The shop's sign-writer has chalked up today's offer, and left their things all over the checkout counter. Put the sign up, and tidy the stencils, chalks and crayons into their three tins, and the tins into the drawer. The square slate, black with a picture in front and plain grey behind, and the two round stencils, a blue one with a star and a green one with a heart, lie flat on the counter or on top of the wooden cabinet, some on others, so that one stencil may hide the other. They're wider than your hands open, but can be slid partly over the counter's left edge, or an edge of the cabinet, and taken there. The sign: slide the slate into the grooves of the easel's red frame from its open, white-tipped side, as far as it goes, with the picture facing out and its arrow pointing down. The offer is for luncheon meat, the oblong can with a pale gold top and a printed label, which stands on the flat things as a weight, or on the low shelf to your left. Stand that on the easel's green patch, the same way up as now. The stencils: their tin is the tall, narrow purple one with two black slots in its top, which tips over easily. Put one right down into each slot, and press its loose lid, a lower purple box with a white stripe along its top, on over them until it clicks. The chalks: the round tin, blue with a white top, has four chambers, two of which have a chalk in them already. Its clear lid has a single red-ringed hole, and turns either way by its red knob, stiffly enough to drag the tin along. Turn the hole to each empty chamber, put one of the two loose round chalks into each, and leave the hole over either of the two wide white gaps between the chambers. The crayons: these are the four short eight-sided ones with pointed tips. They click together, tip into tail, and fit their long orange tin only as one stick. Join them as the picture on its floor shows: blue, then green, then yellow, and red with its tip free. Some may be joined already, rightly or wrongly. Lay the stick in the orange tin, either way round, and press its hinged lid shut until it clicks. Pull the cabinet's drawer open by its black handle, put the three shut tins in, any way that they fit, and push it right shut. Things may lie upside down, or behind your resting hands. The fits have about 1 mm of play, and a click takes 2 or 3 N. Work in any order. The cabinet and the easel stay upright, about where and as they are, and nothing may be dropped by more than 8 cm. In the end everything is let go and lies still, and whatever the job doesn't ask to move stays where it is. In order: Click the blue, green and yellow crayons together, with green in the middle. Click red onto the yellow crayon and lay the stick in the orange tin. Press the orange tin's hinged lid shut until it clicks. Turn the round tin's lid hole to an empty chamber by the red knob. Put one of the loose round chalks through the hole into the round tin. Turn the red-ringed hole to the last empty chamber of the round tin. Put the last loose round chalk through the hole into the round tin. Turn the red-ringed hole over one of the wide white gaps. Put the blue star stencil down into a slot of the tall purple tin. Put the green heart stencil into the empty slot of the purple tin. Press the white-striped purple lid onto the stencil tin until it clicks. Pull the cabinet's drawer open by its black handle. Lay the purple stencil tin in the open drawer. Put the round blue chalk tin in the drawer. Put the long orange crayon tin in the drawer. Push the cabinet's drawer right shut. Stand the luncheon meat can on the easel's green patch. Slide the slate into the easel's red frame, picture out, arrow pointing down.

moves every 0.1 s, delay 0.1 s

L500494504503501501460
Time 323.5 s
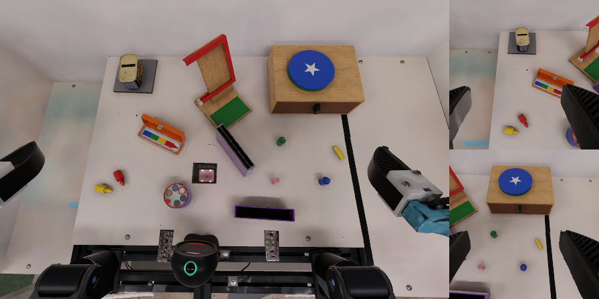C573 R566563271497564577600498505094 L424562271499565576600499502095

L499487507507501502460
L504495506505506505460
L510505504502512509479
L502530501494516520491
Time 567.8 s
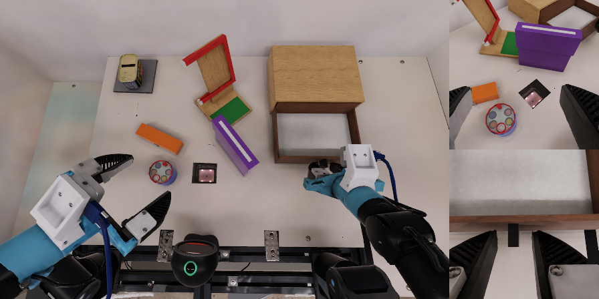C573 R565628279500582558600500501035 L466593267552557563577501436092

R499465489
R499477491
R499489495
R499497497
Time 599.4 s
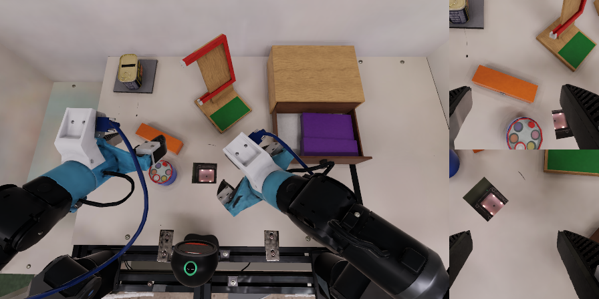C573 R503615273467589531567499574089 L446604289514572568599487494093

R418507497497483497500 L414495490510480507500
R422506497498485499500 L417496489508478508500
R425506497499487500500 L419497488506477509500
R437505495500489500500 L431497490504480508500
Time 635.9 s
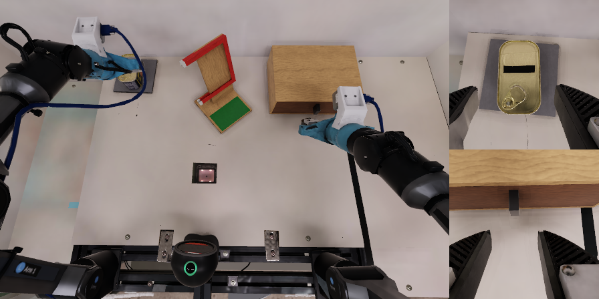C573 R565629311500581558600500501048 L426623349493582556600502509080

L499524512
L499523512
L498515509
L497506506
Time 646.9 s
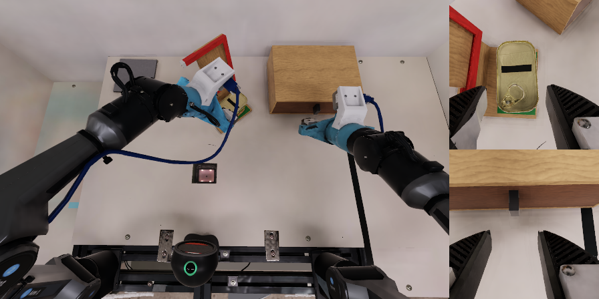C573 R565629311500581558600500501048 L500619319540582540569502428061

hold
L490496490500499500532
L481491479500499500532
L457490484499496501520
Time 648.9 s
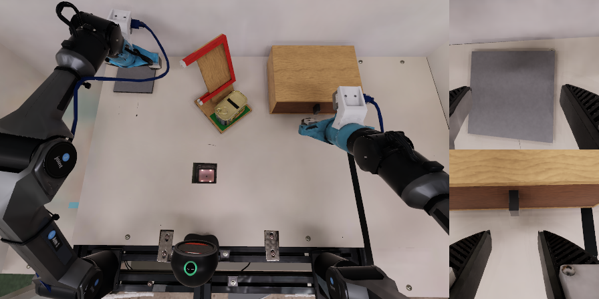C573 R565629311500581558600500501048 L431629359483588543598518503093

L503506499
L503506499
L503507499
L503507499
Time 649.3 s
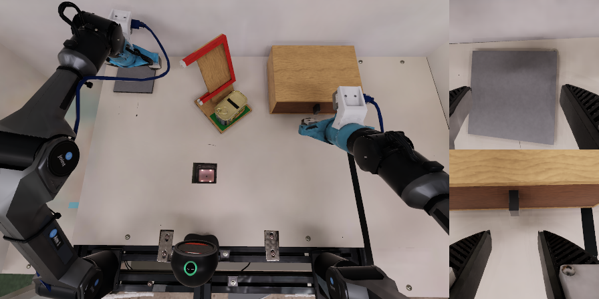C573 R565629311500581558600500501048 L431630359482589542598518504093

L502505499
L501502499
hold
hold
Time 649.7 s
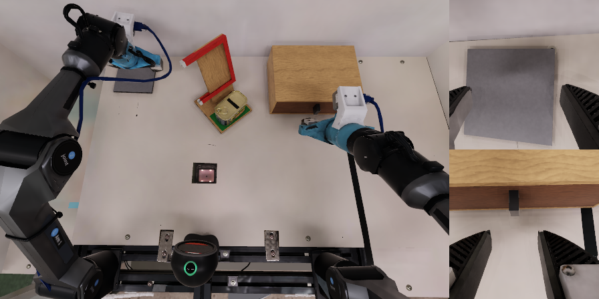C573 R565629311500581558600500501048 L431631359482589542598519503093

hold
L501507500
L501514499
L502520499
L503523499
L503517500
L502509501
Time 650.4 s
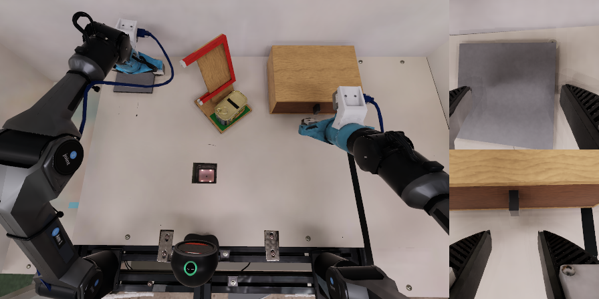C573 R565629311500581558600500501048 L431636358481589541598519503093

L501503502
L501501502
L501501501
L501501501
L501502501
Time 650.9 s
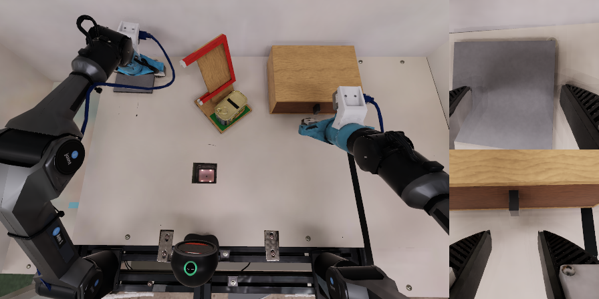C573 R565629311500581558600500501048 L432638358481589541598519503093

hold
hold
hold
hold
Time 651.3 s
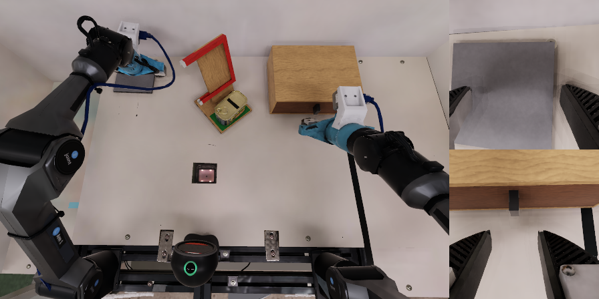C573 R565629311500581558600500501048 L432638358482589542598519503093

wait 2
L491500500
L483500500
L476500500
L471501498
L468501497
L468501496
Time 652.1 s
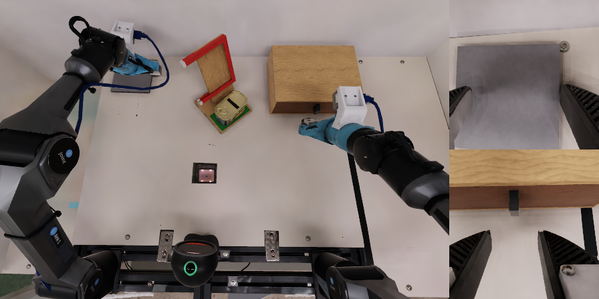C573 R565629311500581558600500501048 L426638359482588543598519502093

L468501496
L469501496
L469501496
L469501496
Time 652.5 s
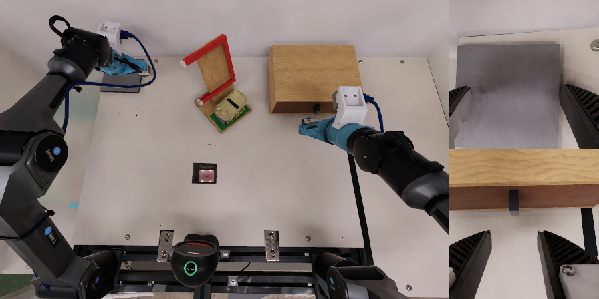C573 R565629311500581558600500501048 L418638359482588543598519502093

L469500496
L470500495
L478500496
L487500497
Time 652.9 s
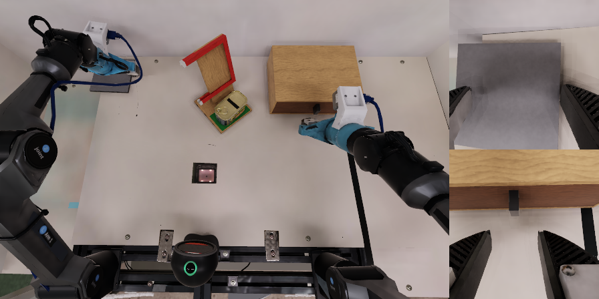C573 R565629311500581558600500501048 L410638359482589543598519503093

L494500497
L497500497
L497500497
L497500497
L498501497
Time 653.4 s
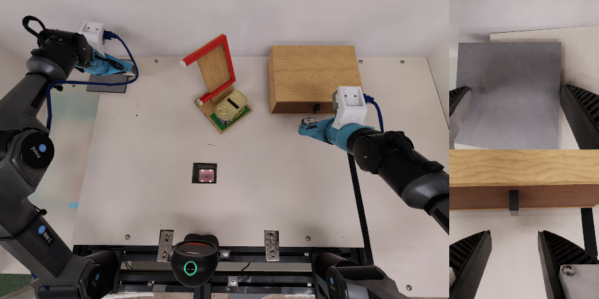C573 R565629311500581558600500501048 L408638359482589543598519502093

L498500498
L498500498
L498500498
hold
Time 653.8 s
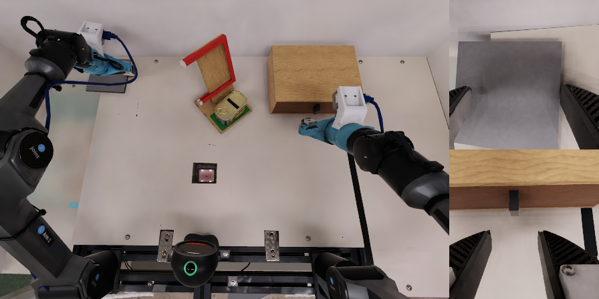C573 R565629311500581558600500501048 L408638358482589542598518502093

hold
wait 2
L503492499
L506484499
L509477500
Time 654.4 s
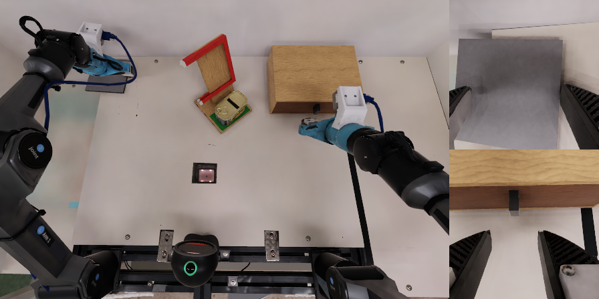C573 R565629311500581558600500501048 L407638357482590540598518503093

L511470504
L511472507504501500500
L510478508505501500500
L508485508504501500500
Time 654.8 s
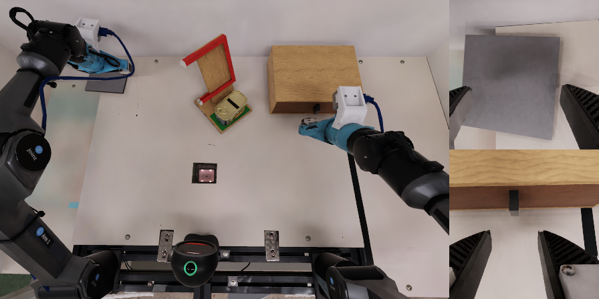C573 R565629311500581558600500501048 L408633356482590539598519503093

L507489508504501500500
L507489508504501500500
L507490508504501500500
L506491507504501500500
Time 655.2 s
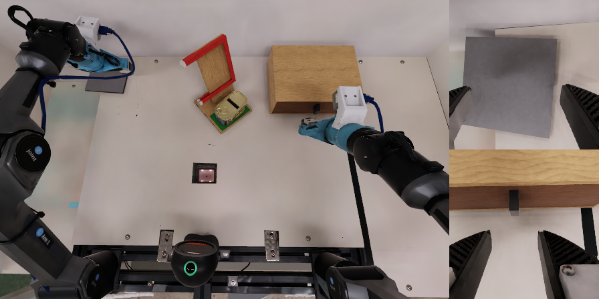C573 R565629311500581558600500501048 L409632356482590539598519502093

L503492506503500500500
L501494504
L499497502
hold
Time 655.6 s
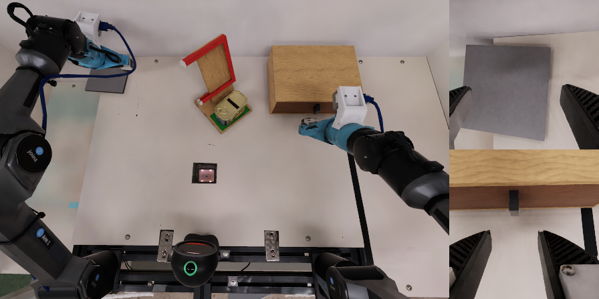C573 R565629311500581558600500501048 L410630358482589542598518503093

hold
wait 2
L490490493502503504460
L481479485505507507460
L457476487511517517460
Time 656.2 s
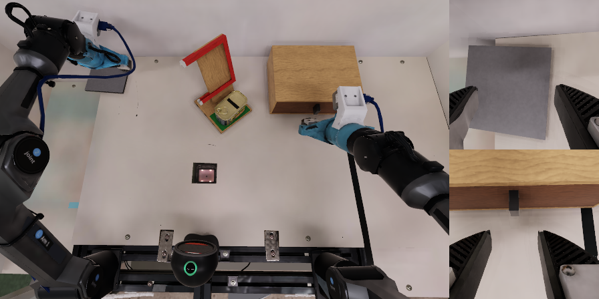C573 R565629311500581558600500501048 L410628357482588543598520501070

L436478493516525526476
L428488495517530534488
L431495494516532538500
L446499488514533539500
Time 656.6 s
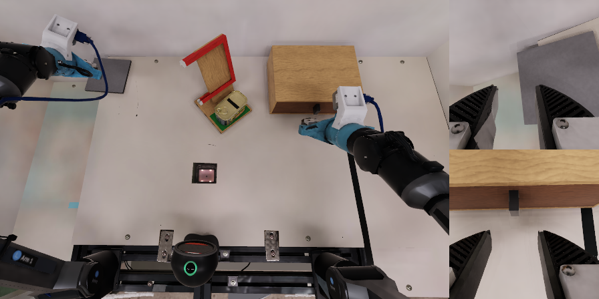C573 R565629311500581558600500501048 L388622353473571565583551479037

L458499485514534540500
L474501478514533540500
L486503473514533539500
L504512466515533538500
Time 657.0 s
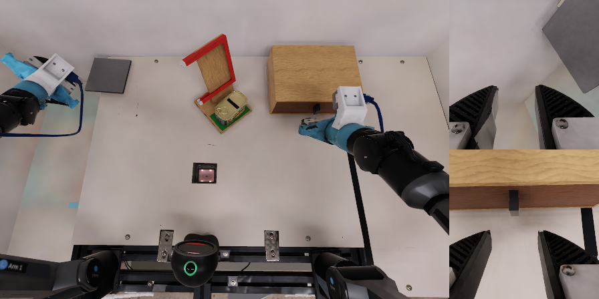C573 R565629311500581558600500501048 L377623345477548584542583464037

L519520462516534536500
L531534471512529526500
L536548480506523515500
L530551492500515506500
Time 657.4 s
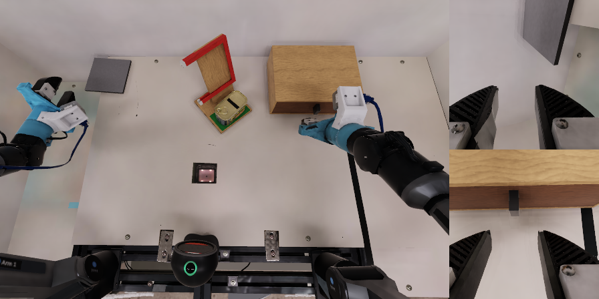C573 R565629311500581558600500501048 L386630336496530595501595470037

L523547498497509501500
L512532499497504499500
L506518500498502499500
L500500500500500500500
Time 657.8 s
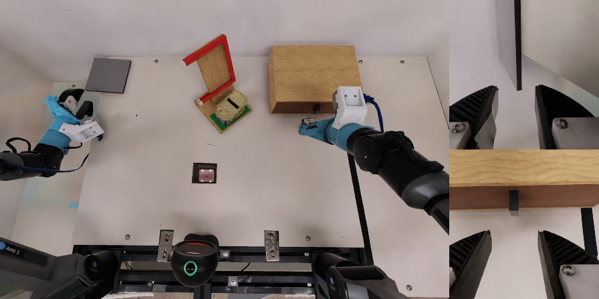C573 R565629311500581558600500501048 L390638335502531595498595469037

L500500500
L500503499
L500504499
L500504498
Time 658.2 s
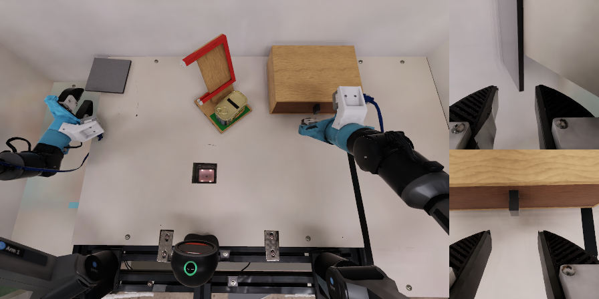C573 R565629311500581558600500501048 L391637336503530595498595470037

L499504498
L500506500495500500500
L500509502492501500500
L501509503490501500500
L502508505490502500500
L503507506490502500500
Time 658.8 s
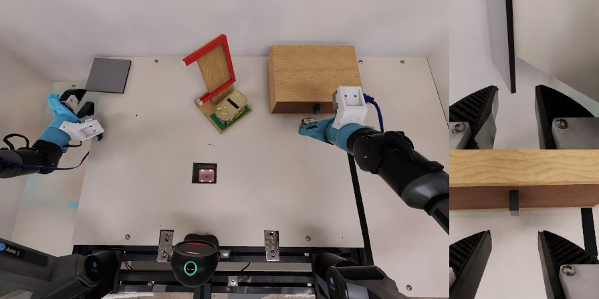C573 R565629311500581558600500501048 L391640336504539592497592461037

L502506506491501499500
L501504510494501499500
L501502514497501500500
L501500517
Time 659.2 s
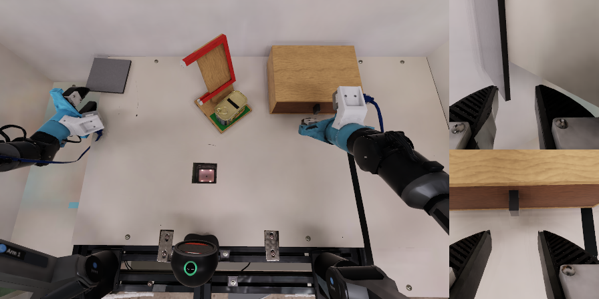C573 R565629311500581558600500501048 L391641339505545589497589455037

L502502517
L502506516
L502508516
L501508511
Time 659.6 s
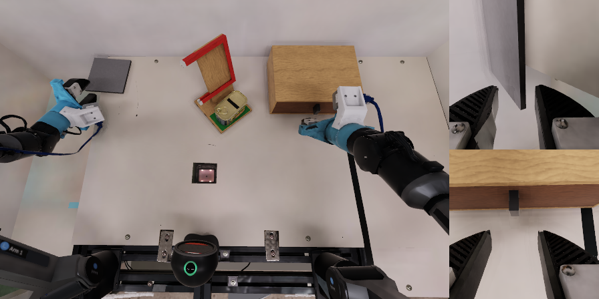C573 R565629311500581558600500501048 L392640345505545589496589455037

L500507505
L500507501
L500507500
L500507500
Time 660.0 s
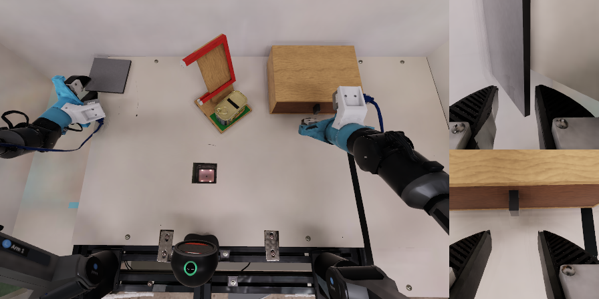C573 R565629311500581558600500501048 L392640346505545589496589455037

L500507500
L500506500
L500503500
hold
